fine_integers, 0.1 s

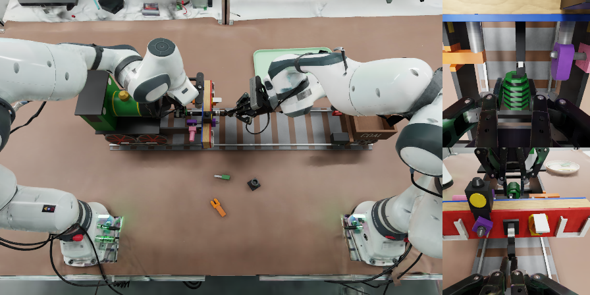R 387 -11 140, 2 81 -58, 100 -1 1, 4. L 391 178 149, 1 -1 -100, -100 1 -1, 31. Camera -92 21 1039, 35 1 -94, 0 -100 -1
38709,-1082,14036,-16585,-16516,-8667,406,39089,17750,14893,-22128,22279,-161,3146

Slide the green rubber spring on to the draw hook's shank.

38595,-488,14346,-16456,-16445,-8675,392,38592,17208,14983,-22102,22339,7,45
